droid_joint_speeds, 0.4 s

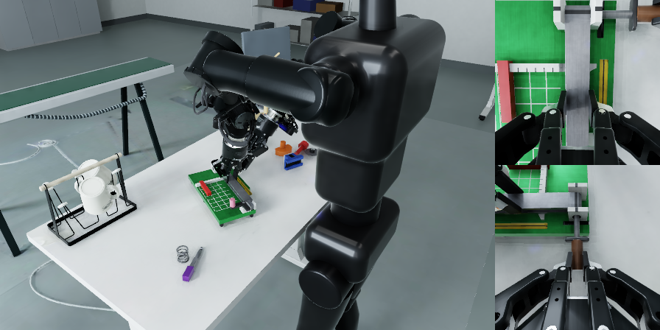R joints 78 -20 -36 70 90 3 -11, 412 -100 52, 29 54 -79, 88 -47 0, 16. L joints -92 -2 35 -74 28 -16 30, 371 25 56, 25 -13 -96, -46 -89 0, 27. Camera -257 801 704, 50 -69 -52, -81 -59 0

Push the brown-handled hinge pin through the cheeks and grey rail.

[0.00, 0.05, 0.02, -0.05, 0.02, -0.03, 0.00, 1.00, 0.00, 0.00, 0.00, 0.00, 0.00, 0.00, 0.00, 0.70]
